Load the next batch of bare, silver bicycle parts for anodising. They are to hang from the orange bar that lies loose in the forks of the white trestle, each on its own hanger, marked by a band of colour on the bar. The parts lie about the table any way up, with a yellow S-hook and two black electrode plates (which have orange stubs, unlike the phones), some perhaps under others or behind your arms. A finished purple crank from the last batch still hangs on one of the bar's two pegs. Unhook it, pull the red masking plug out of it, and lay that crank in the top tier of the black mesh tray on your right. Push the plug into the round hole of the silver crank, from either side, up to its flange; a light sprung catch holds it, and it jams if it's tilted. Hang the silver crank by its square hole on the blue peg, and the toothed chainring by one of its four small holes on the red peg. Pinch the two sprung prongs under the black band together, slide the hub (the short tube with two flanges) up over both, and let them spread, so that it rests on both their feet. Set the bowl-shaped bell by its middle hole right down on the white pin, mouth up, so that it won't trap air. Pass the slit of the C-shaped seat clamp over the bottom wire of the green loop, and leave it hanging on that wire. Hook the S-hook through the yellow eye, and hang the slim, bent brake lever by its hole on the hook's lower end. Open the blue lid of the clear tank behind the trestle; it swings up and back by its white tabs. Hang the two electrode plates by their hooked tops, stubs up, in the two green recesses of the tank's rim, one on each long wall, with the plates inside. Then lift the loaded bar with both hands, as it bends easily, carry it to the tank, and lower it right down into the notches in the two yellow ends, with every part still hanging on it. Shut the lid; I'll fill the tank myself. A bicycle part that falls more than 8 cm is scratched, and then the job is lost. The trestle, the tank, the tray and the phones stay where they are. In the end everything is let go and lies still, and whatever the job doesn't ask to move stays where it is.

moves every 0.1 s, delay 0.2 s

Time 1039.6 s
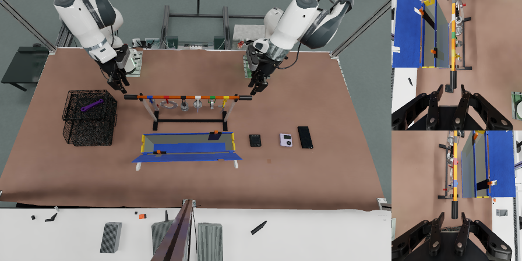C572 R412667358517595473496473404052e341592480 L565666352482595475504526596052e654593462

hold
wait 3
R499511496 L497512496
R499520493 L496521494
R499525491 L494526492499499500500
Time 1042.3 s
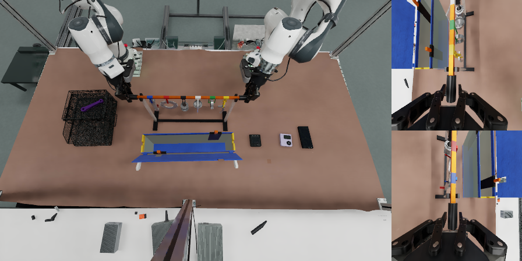C572 R413681353516595474497474403037e347590472 L562681348482595474503527596038e647591457

R499498502 L501499501
R499498502 L502500502
R499498502 L502500502
R499498502 L502500502
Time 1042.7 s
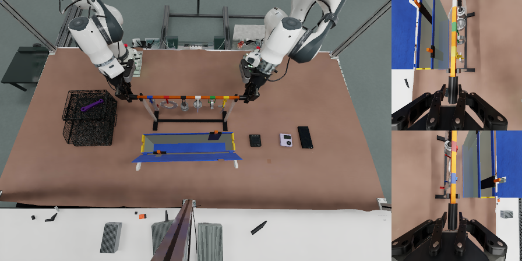C572 R413681353516595474497474403037e347590472 L562681348481595474502527596038e646591457

R499498502 L501500502
R499499502 L501500502
L501500502
L501500502
L501500502
L501499502
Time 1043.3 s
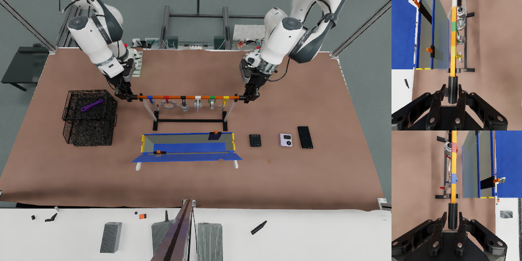C572 R413681353516595474497474403037e347590473 L562681348481595475503526596038e646591457

R500502499 L500501501
R500504498 L500503500
R500504498 L500503500
R500503498 L500503500
R501502497 L500503500
R501501497 L500502500
